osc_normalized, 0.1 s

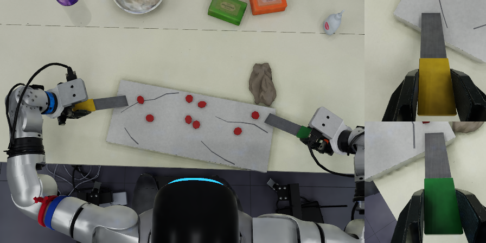R 215 -282 76, 28 48 -83, 83 -56 -4, 31. L 287 261 80, 16 -51 -84, -96 -29 0, 31. Camera 76 23 921, 20 0 -98, 0 -100 0

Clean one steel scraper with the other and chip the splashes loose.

[0.015, 0.046, -0.002, 0.000, 0.000, 0.000, 1.00, 0.001, -0.046, -0.002, 0.000, 0.000, 0.000, 1.00]
